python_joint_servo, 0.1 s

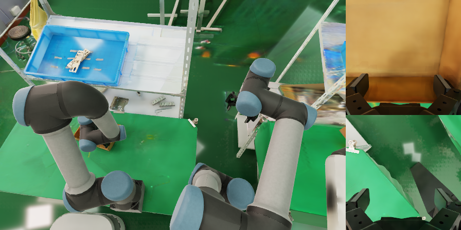R joints -203 -118 117 -88 -91 18, 319 -245 557, -2 -1 -100, -66 -75 3, 85. L joints -163 -60 142 -168 -88 32, 292 488 149, -8 2 -100, -27 -96 0, 85. Camera -158 37 1311, 51 1 -86, 6 -100 3
right.servo_j([-3.541, -2.054, 2.039, -1.544, -1.589, 0.320])
right.gripper.move(0.085)
left.servo_j([-2.851, -1.043, 2.480, -2.933, -1.529, 0.561])
left.gripper.move(0.085)

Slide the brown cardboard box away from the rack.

left.servo_j([-2.842, -1.051, 2.535, -2.979, -1.529, 0.568])
